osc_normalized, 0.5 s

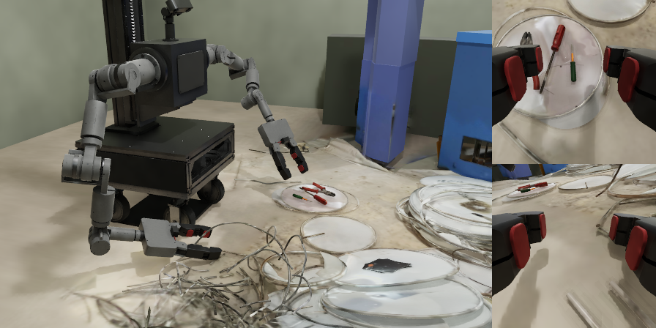R 274 -240 41, 70 64 -30, 62 -76 -18, 106. L 467 360 146, 55 -28 -79, -49 -87 -3, 106. Camera 941 -1677 952, -32 88 -34, 94 34 0

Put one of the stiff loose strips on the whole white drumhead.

[-0.030, 0.022, -0.002, -0.001, -0.009, 0.021, -0.99, 0.000, 0.000, 0.000, 0.000, 0.000, 0.000, -1.00]
